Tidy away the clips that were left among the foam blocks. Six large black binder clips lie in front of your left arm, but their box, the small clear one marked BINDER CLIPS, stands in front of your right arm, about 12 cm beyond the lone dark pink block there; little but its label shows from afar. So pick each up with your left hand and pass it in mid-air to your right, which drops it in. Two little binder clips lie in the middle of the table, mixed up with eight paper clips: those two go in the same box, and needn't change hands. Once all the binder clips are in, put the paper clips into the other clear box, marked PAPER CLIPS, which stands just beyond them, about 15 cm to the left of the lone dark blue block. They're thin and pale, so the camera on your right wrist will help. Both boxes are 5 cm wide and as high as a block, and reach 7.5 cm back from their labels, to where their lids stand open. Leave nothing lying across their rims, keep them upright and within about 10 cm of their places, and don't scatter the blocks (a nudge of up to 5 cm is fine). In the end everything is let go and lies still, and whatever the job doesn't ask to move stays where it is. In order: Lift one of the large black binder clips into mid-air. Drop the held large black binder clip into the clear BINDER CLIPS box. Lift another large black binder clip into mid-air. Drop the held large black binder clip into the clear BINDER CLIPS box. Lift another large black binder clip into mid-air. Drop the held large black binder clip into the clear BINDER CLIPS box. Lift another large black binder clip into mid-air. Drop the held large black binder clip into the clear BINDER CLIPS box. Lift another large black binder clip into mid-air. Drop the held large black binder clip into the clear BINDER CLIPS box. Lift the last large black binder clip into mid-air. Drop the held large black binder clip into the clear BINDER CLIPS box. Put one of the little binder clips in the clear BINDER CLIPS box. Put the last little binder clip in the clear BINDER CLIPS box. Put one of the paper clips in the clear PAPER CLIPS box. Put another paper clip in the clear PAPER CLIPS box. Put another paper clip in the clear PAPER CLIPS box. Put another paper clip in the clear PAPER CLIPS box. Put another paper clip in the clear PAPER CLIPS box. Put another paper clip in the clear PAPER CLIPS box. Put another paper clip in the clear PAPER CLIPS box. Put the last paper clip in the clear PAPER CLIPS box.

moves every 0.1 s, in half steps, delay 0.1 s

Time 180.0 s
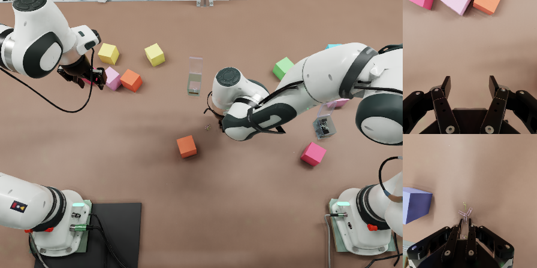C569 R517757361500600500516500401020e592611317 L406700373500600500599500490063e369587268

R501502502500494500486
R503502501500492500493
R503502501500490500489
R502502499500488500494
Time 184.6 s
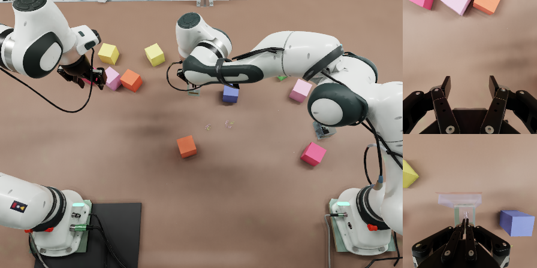C569 R490746401501600499599499488006e583643336 L406700373500600500599500489063e369587268

R498490508
R499470507503502501514
R500448504503500501507
R511442494502504499507
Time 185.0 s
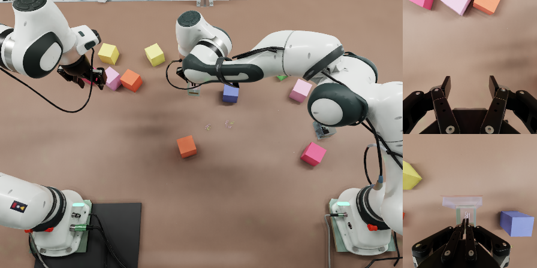C569 R489743403499600500599500488015e583642336 L406700373500600500599500489063e369587268

R519442481501510497500
R550458445499534498511
R582476412496558497513
R616500378496582497513
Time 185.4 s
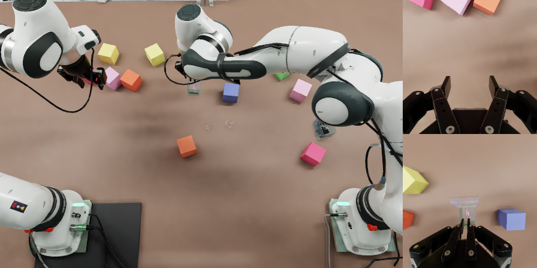C569 R489737401499600502597501477025e586635334 L406700373500600500599500489063e369587268

R644514360495594498500
R665540351496602497500
R677560349496606497500
R676558354499606498500
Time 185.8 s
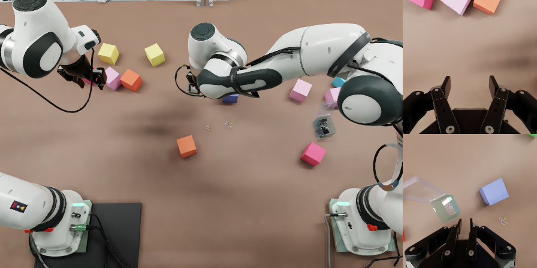C569 R501742386499600500581501441026e591621329 L406700373500600500599500489063e369587268

R668548361499602498500
R635520392500582500500
R605494420500562500500
R571480454501540502500
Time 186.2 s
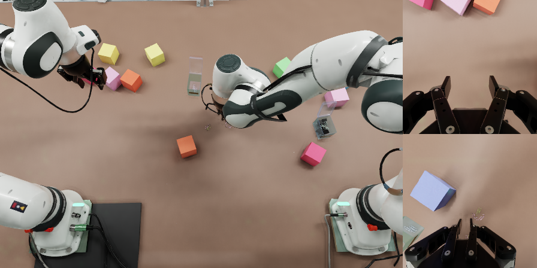C569 R520753366501600499545499411026e596610321 L406700373500600500599500489063e369587268

R548476476501526502500
R534478488501518502500
R529484491501514502500
R526488490501514502500
